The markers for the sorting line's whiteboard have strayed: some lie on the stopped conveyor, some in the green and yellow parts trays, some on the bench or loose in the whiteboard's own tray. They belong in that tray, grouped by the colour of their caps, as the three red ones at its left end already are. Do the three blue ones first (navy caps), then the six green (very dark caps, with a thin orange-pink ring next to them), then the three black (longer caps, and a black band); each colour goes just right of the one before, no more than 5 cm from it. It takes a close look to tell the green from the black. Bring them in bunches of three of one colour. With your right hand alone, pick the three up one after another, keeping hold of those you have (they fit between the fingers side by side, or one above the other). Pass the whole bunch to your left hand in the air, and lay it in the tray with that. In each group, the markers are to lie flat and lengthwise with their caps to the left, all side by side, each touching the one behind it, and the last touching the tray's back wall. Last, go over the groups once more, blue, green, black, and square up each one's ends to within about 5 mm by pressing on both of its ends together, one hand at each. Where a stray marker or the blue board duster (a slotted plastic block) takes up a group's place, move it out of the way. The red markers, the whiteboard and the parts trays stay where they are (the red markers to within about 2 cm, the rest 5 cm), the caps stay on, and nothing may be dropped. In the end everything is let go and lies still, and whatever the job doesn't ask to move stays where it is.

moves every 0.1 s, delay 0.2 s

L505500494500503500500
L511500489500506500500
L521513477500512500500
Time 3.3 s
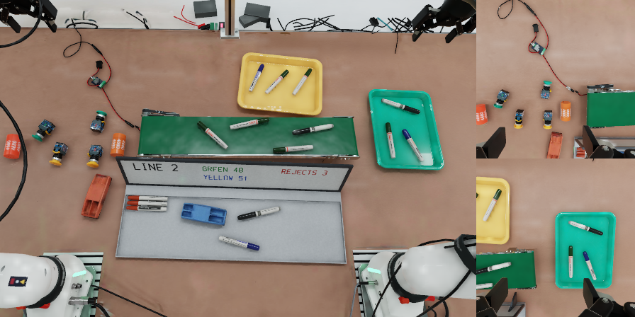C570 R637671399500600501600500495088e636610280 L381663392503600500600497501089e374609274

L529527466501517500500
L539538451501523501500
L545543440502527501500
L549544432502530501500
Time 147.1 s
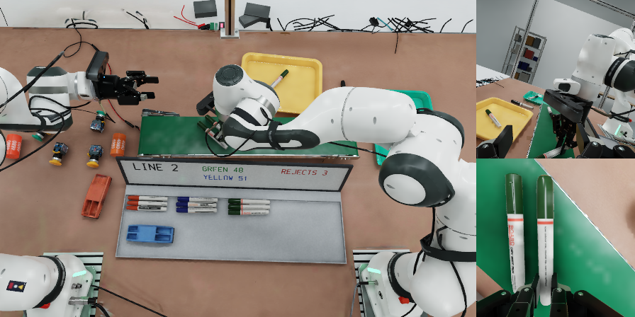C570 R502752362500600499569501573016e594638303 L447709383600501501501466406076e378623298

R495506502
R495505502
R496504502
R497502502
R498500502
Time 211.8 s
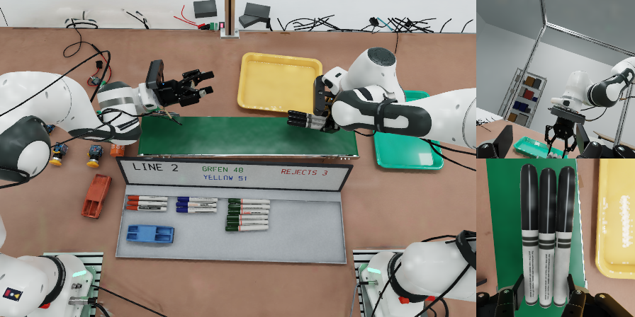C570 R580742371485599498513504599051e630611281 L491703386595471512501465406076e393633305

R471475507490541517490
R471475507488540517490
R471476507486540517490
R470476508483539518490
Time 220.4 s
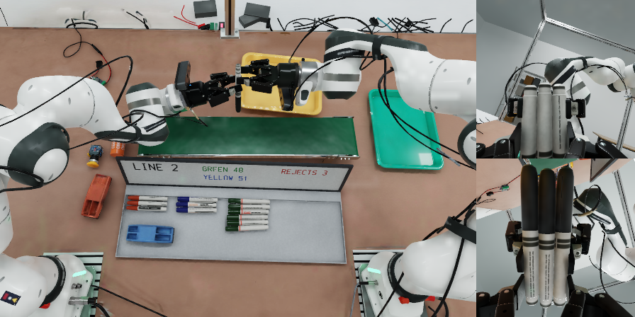C570 R505698389400500500500466406050e632631311 L512703386595471512501465406052e400638306

R500500500499500500514
R505503504 L501499498
R506505504 L501498498
R506505504 L501498498
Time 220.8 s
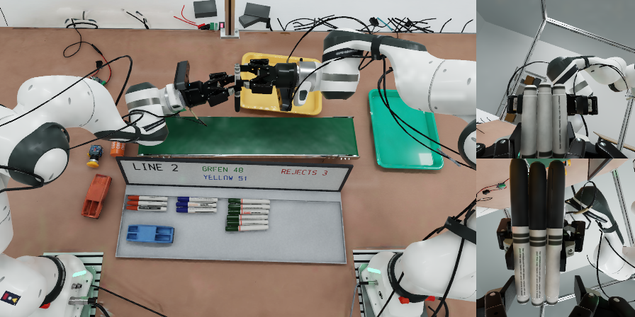C570 R504696387400500499502466406070e632631310 L511704386595471512501465406052e400638306

R505504504 L501498498
R504503503 L501498498
R502502501 L501498498
L501499498
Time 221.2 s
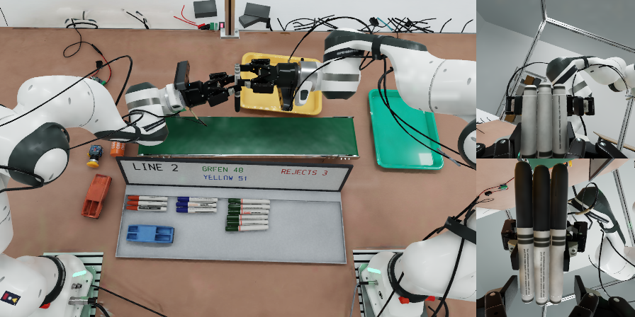C570 R505697388400500499501465406070e632631311 L511704386595471512501465406052e400638306

hold
R512500499
R524500499
R536500499
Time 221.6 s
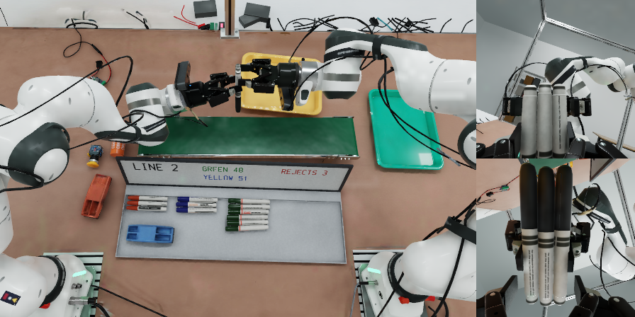C570 R506698389400500500500465406070e632631310 L511704386595471511501465406052e400638306

R543499498
R541500493502499496500 L504500494501499507490
R535501488504498492500 L509500487501499513490
R537505481506497485500 L518504473502500525490
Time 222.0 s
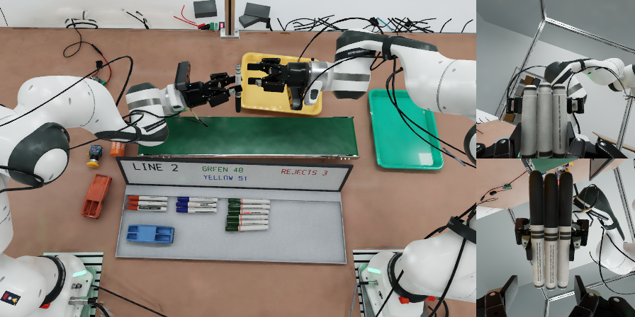C570 R514697390400499501500464407070e635629309 L512704386595471512501465406052e400638305

R541508476507497480500 L524506459502501534490
R556511471508496473500 L524505452503502536490
R569514468510496468500 L521502452503503533490
R578515467511496464500 L517503456503503530490
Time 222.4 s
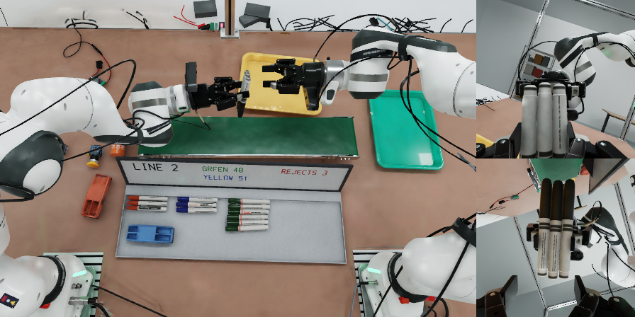C570 R526699388400509500497469405070e637623301 L518708381599494513510466407052e402632299

R581515466512496462500 L514507461503504529490
R581515466511496462500 L514510465503504528490
R580516466511495462500 L516510467503504526490
R580516467511494463500 L519508469503504525490
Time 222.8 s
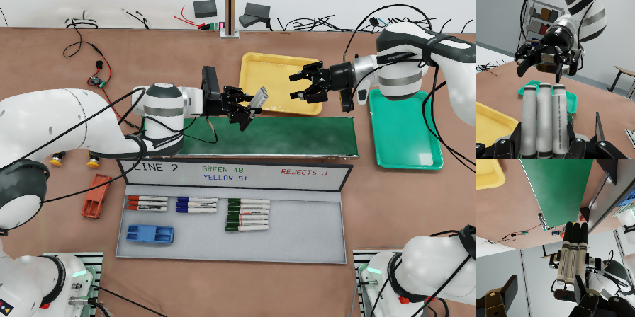C570 R548702380408540498494481402070e634612284 L525709367596526511518472406052e404622286

R580517468510493463500 L522506471503504524490
R581516470509492463500 L524504474504504522490
R581515471509491464500 L525503475504503520490
R581514472508490464500 L525503476504504519490
